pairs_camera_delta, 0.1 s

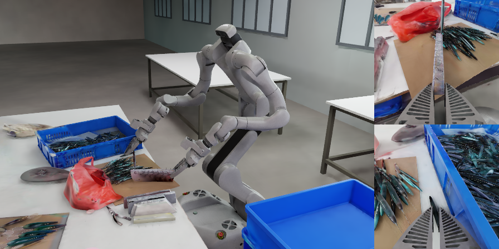R -366 172 2083, -61 79 6, -35 -33 88, 12. L -75 258 1779, -71 67 23, -1 -34 94, 26. Base. Camera 895, 0 -94 -34

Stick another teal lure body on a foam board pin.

R: position x=+0 y=-5 z=-4 rotation rx=-0.3 ry=+0.1 rz=+0.2 grip=-12 | L: position x=+0 y=+0 z=+0 grip=-6 | base forward=+0 left=+0 turn_left=+0.0
